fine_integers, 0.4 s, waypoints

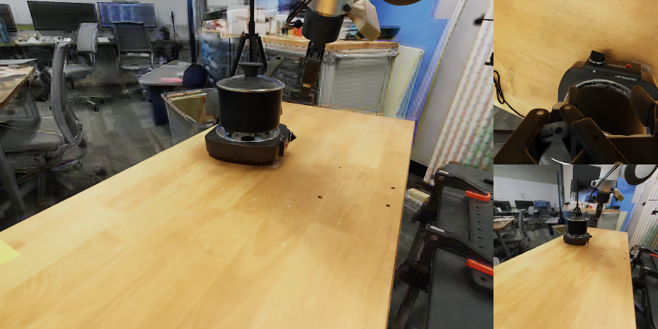R 532 -51 194, 26 -25 -93, -34 88 -33, 57. Camera 245 587 331, 52 -73 -45, -81 -59 1
53177,-5056,19422,-5727,28402,-4483,5679

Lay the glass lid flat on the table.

56195,-4111,26422,-6699,29649,-2295,6607
